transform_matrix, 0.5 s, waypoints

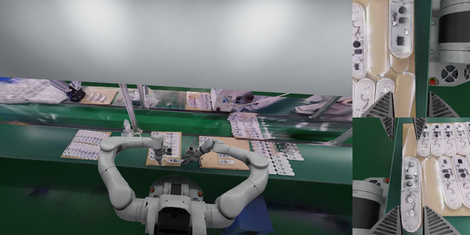R 440 -41 72, -3 58 -81, 100 4 -1, 34. L 421 143 74, -1 1 -100, -100 -1 1, 52. Camera -99 -4 1255, 65 3 -76, 7 -100 2
right matrix: -0.023 0.999 -0.028 0.440 0.813 0.035 0.581 -0.041 0.582 -0.010 -0.813 0.072; gripper: 0.034
left matrix: 0.012 -1.000 -0.013 0.421 -1.000 -0.012 0.007 0.143 -0.007 0.013 -1.000 0.074; gripper: 0.052

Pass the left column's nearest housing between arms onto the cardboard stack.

right matrix: -0.020 1.000 -0.023 0.489 0.815 0.030 0.578 -0.189 0.579 -0.007 -0.815 0.076; gripper: 0.025
left matrix: -0.098 -0.995 -0.001 0.470 -0.995 0.098 0.000 0.272 0.000 0.001 -1.000 0.041; gripper: 0.048
